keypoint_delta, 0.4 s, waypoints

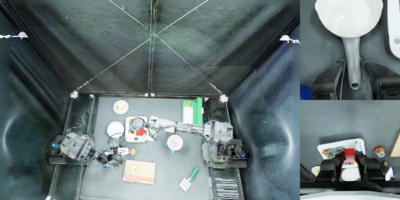R 22 1141 314, -24 97 7, -20 2 -98, 22. L -194 1248 255, -12 68 72, 98 -2 18, 23. Camera 1263, 2 90 43, 100 -3 0

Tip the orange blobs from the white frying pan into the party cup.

R498492497490499480499498522 L498499501476502495522501503
